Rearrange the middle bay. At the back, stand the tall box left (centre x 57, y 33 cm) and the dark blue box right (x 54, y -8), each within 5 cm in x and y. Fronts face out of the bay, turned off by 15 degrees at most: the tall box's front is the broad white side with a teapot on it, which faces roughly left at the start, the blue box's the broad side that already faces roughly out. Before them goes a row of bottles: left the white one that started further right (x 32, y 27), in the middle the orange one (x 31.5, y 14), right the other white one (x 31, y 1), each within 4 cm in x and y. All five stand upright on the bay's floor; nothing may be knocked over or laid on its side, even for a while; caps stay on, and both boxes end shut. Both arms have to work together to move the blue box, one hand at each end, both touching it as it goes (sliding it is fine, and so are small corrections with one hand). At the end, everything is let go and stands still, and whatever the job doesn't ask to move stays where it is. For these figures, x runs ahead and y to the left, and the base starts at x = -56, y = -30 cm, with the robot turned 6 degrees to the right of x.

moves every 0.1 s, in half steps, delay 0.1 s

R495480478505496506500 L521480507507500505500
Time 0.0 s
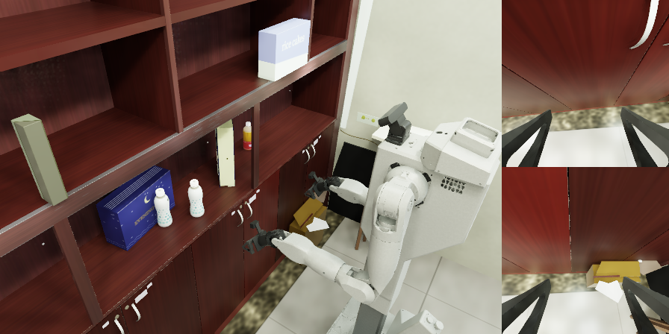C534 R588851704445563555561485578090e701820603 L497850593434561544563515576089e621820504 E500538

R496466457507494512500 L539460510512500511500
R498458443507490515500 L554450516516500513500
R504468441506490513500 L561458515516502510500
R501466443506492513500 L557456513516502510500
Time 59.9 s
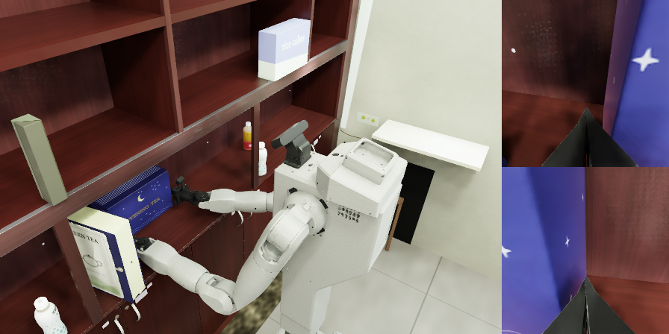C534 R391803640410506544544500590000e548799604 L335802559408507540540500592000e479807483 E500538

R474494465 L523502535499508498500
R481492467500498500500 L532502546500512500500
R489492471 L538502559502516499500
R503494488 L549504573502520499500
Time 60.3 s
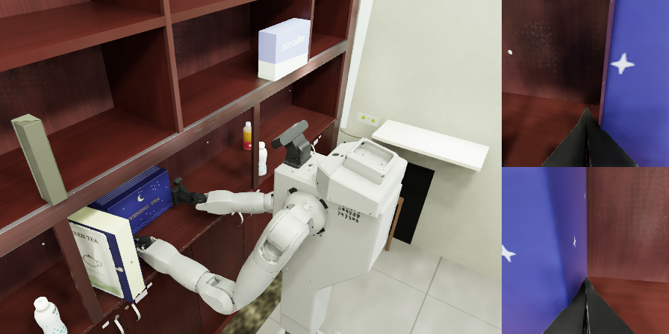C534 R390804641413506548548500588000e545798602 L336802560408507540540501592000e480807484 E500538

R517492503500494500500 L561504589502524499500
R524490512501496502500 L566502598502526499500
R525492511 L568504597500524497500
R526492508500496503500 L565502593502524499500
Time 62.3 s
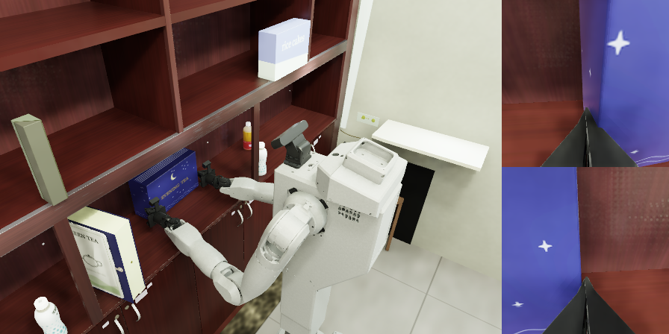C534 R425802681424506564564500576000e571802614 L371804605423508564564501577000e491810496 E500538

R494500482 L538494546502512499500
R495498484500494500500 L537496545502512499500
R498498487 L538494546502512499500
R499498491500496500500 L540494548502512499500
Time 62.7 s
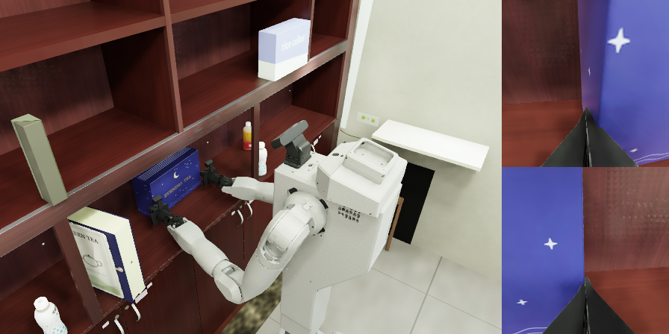C534 R428802683425506565566499576000e572803614 L374804609424508565565501576000e492810497 E500538

R499498491 L540494548502512499500
R496498488498496501500 L537494545502512499500
R495498486 L536494543502512499500
R495498489500496500500 L537494545503512500500
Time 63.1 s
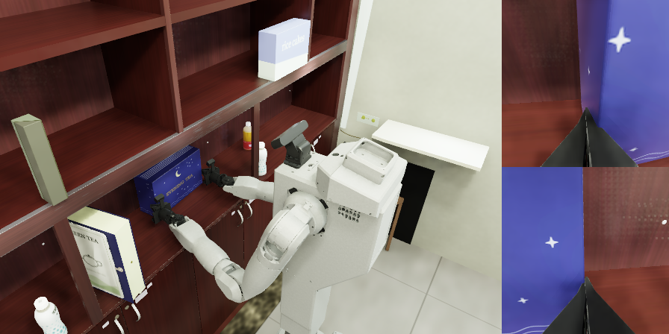C534 R430802686426506567567499575000e574803615 L376804611425508565566501575000e493810498 E500538

R492496486 L535494541503512500500
R490496483 L531494537502510499500
R488496479 L529494533502510499500
R486496481 L529494533502510499500
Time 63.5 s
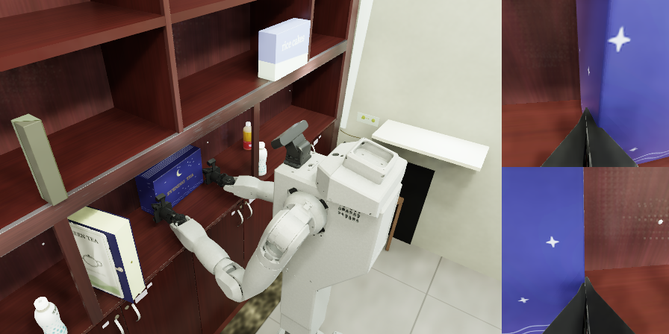C534 R431802687426506567567499574000e574802615 L377804613425508566566501575000e493810499 E500538

R486498481 L529494533500510500500
R488498479 L529492533502510499500e498498501
R489498481 L529492533502512499500
R487498482 L529492533501512502500
R487498482 L528492532501512502500
R487498482 L530494530502512499500
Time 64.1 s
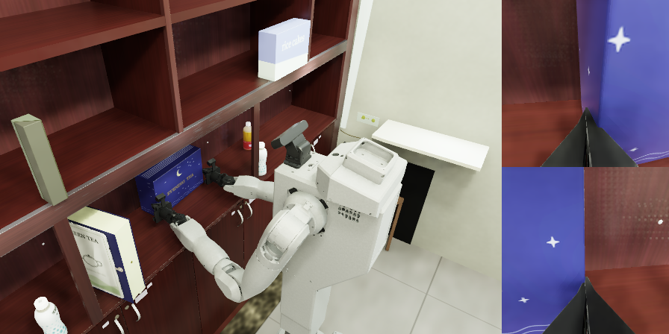C534 R431802687426506567567499574000e574803615 L377804613425508565566501575000e492810498 E500538

R489498481 L531494532502512499500
R501498494 L521494512502512499500
R516498508500496503500 L511494492503512500500
R530498498500500503500 L514492472501510502500
R543500491500506500500 L516492454
R552506477499510498500 L525500442
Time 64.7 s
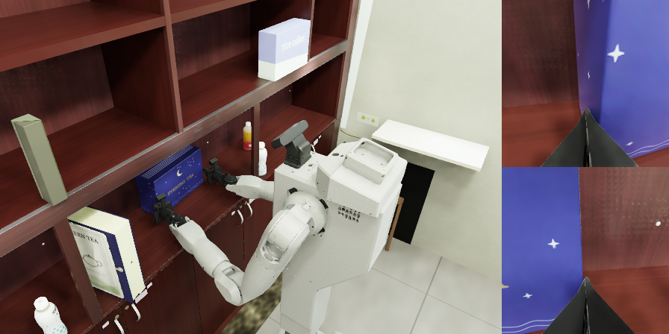C534 R434801685424505565565500576000e578803615 L379802611429506570570501571000e493811494 E500538

R562510473500514497500 L529512434
R566510469500510497500 L531514430
R570508474500508497500 L533512429
R577506484502508499500e567514476 L526508427
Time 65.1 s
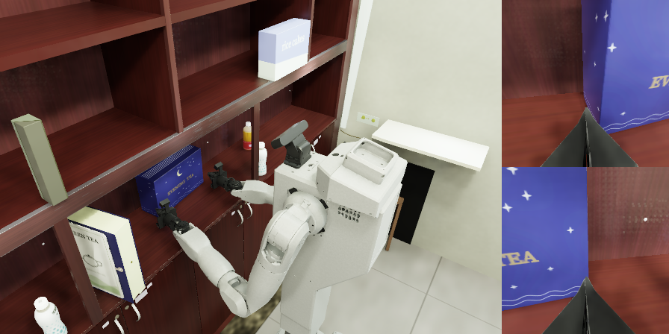C534 R443801675427506568568501573000e587807611 L386802600429506570570501571000e498815483 E500538

R578506488e571512478 L520508426
R578510485502502499500 L516510424499502498500
R578510485 L516508424
R583508492 L514510421497502500500
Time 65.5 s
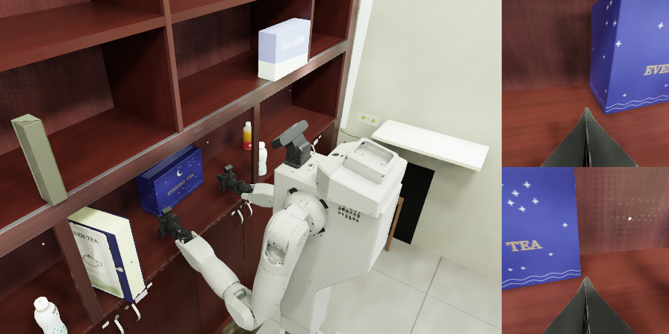C534 R456801670427505568568501573000e600809607 L390802586430506571571500570000e504817471 E500538

R581504493502502499500 L515510422497504500500
R579504490 L515510425
R581508488502502499500e579490482 L514508423
R581506488e579488480 L515508425499502498500
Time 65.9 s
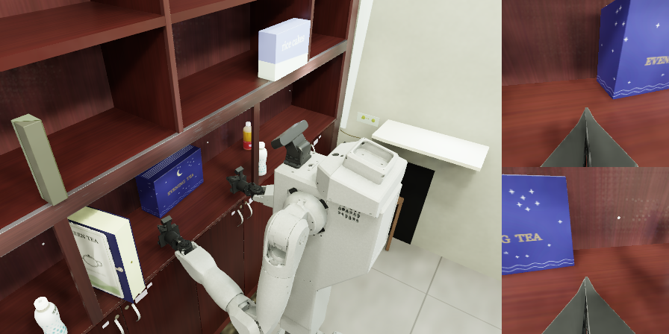C534 R470801666426504568568501574000e615807605 L393803572431507572572501569000e509817458 E500538

R581508488502500499500 L518508425499504498500
R578508488 L515506425
R581506496 L515506425497502500500
R581504496502500499500 L516506427
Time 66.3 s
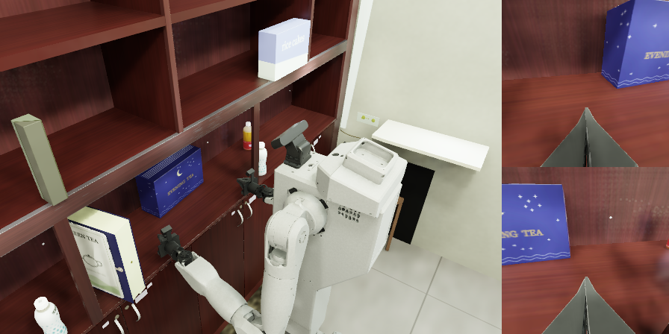C534 R484801662425503566566501575000e630804602 L396804557432508573573500568000e514815446 E500538

R581506496 L515506425499504498500
R581510503e577464484 L516506427
R580508508502500499500e573464484 L515508425e534484448
R576506519 L516508427498504501500e535484450
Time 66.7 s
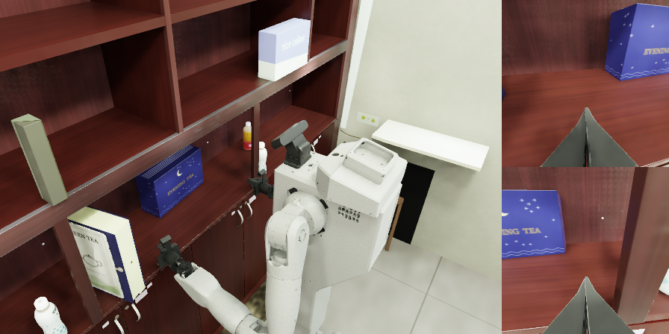C534 R498800661424502565565501576000e645797601 L399804543434508574574500567000e519813435 E500538

R573510526500500497500 L517508428
R567506541 L513506426
R562502551503500498500 L513506426499502498500
R554506557 L511506427499504498500
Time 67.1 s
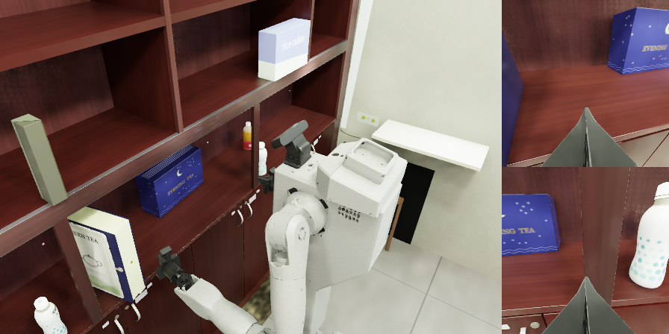C534 R510800665423501563563502577000e656790600 L401805529435508575576500565000e526809426 E500538

R551506567503500498500e525474507 L509506427
R546506570e516480505 L506506426497502500500
R546504573 L506506426
R539506571500502500500 L501506427497504500500
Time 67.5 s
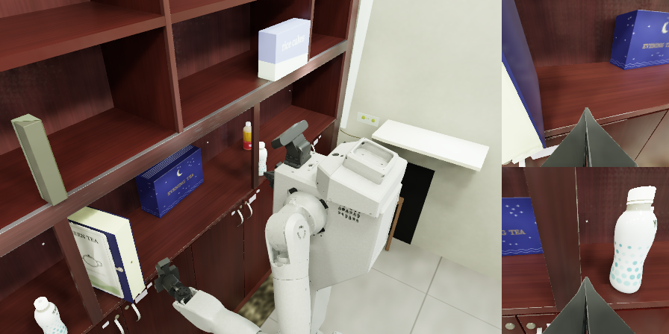C534 R519799677421500562562501579000e661784602 L402805514436508576577500564000e530805417 E500538

R538504573 L500506428
R540500579502502499500 L491504427
R538498576 L489506427499502498500
R530500562503502498500e498494511 L484508430
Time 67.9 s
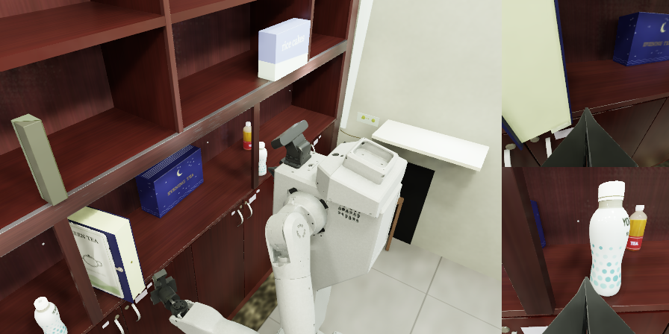C534 R525800689420500560560502580000e662781604 L402805500438509578578500563000e533800410 E500538

R524500550e496500505 L479506431499502498500
R516498533 L473504433
R509500519 L469502434497504500500
R507496513 L463504438
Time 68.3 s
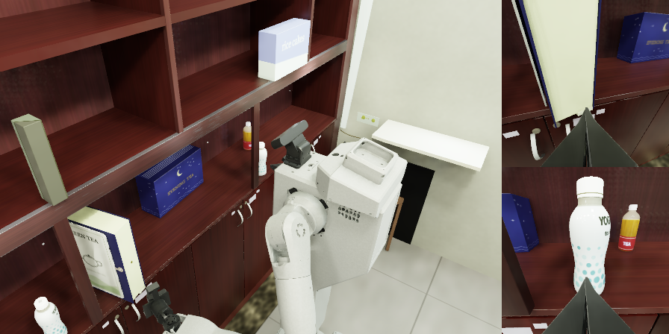C534 R529801696420500560560500580000e662780606 L398807487439510579579500561000e532797406 E500538

R504494512 L456502440e470494492
R505496511 L450502455500502500500e460500502
R507496513 L440498469
R504498509 L433494489500504503500
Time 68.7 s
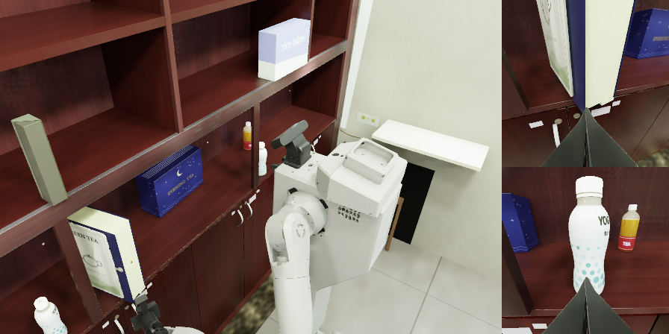C534 R529801696420500560560500580000e662780606 L389809476440511579580499560000e526795404 E500538

R502496506 L434492504
R501498504 L457492509
L467492512500502500500
L470496517
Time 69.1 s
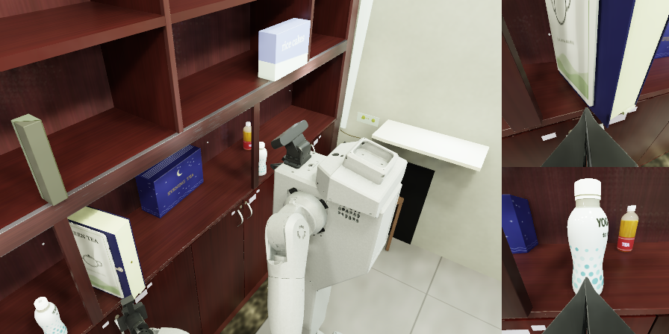C534 R529800696420500560560500580000e662780606 L379808476441510580581501559000e516795406 E500538

L469500515500504500500
L471492511
L476492508
L481494509
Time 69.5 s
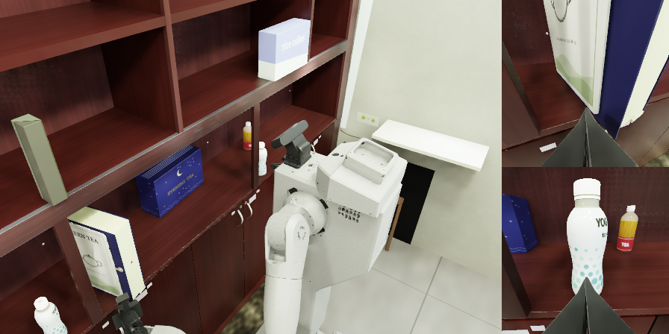C534 R529801697420500561561500580000e662780606 L374809479443511581582500557000e510796407 E500538

L485498511
L486496508
L486496508
L486496508
